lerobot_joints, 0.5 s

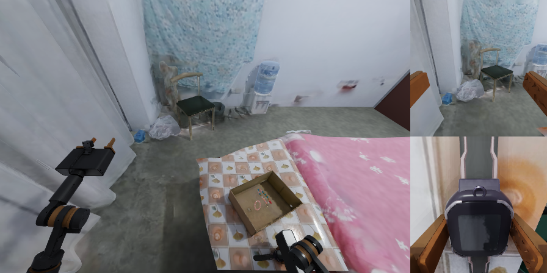R joints 109 -87 62 91 1 -86 -66, 312 -360 15, 0 1 -100, -100 -8 0, 43. L joints -100 -93 107 -132 30 31 -19, 629 420 462, 100 -1 1, -1 -100 0, 72. Base. Camera 228 -1 875, 72 0 -69, 0 -100 0
{"right_j1.pos": 109.0, "right_j2.pos": -87.0, "right_j3.pos": 61.8, "right_j4.pos": 90.9, "right_j5.pos": 1.1, "right_j6.pos": -86.1, "right_j7.pos": -66.1, "right_grip.pos": 60, "left_j1.pos": -99.8, "left_j2.pos": -93.1, "left_j3.pos": 106.6, "left_j4.pos": -131.8, "left_j5.pos": 30.0, "left_j6.pos": 31.1, "left_j7.pos": -19.4, "left_grip.pos": 100, "forward.pos": 0.0, "left.pos": 0.0, "turn_left.pos": 0.0}

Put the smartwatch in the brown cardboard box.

{"right_j1.pos": 109.0, "right_j2.pos": -87.0, "right_j3.pos": 61.8, "right_j4.pos": 96.8, "right_j5.pos": 1.2, "right_j6.pos": -92.0, "right_j7.pos": -65.9, "right_grip.pos": 51, "left_j1.pos": -99.8, "left_j2.pos": -93.1, "left_j3.pos": 106.6, "left_j4.pos": -131.8, "left_j5.pos": 30.0, "left_j6.pos": 31.1, "left_j7.pos": -19.4, "left_grip.pos": 100, "forward.pos": 0.0, "left.pos": 0.0, "turn_left.pos": 0.0}
